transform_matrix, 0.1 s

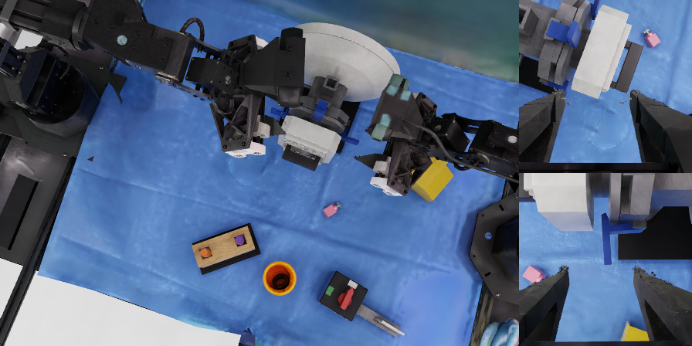R 58 -101 181, 4 57 -82, 100 -7 0, 44. L 29 46 281, 15 -57 -81, -96 -26 1, 45. Camera -185 8 911, 19 6 -98, 31 -95 0
right matrix: 0.060 0.997 0.044 0.058 0.820 -0.075 0.567 -0.101 0.569 0.002 -0.822 0.181; gripper: 0.044
left matrix: 0.217 -0.965 0.149 0.029 -0.782 -0.263 -0.565 0.046 0.584 0.006 -0.811 0.281; gripper: 0.045

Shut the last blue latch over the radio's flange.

right matrix: 0.060 0.997 0.048 0.054 0.814 -0.077 0.576 -0.091 0.578 0.005 -0.816 0.166
left matrix: 0.267 -0.941 0.207 0.002 -0.758 -0.338 -0.558 0.036 0.596 -0.008 -0.803 0.259; gripper: 0.044
